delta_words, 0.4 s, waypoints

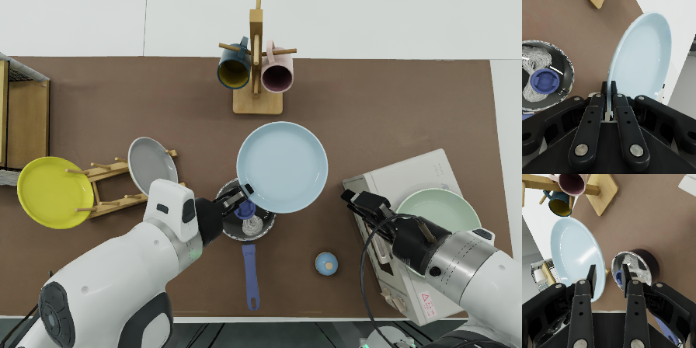R 172 529 12, -50 72 48, 52 70 -50, 34. L -26 559 31, 53 74 41, 64 -67 38, 7. Camera 864, 1 99 12, 100 -1 0

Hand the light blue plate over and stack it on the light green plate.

R up 1 near 1 ccw 1 open 1 L right 39 down 1 away 12 tipnear 2 ccw 1 tipright 4 close 7
